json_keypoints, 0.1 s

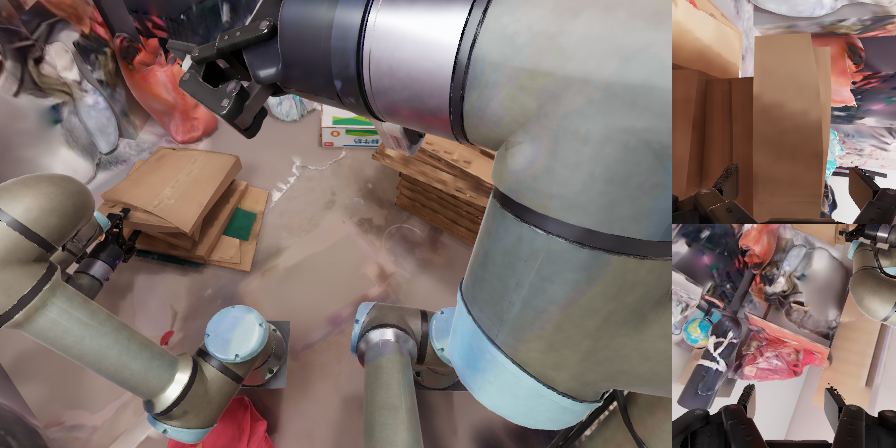R 85 127 1027, 57 76 -30, -81 46 -35, 60. L 360 607 229, 96 -16 -24, 24 -3 97, 88. Camera -181 31 1202, 49 -1 -87, 1 -100 1
{"right": {"points": [17.0, 34.9, 1063.8, 117.5, 108.2, 1041.2, 52.8, 145.2, 1013.3]}, "left": {"points": [245.5, 625.9, 258.0, 373.4, 605.6, 280.9, 347.3, 608.6, 176.6]}}

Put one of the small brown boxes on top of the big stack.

{"right": {"points": [17.1, 35.0, 1063.9, 117.9, 108.0, 1041.3, 52.6, 145.3, 1013.2]}, "left": {"points": [270.6, 622.0, 247.1, 397.3, 601.7, 275.7, 375.8, 604.1, 170.3]}}
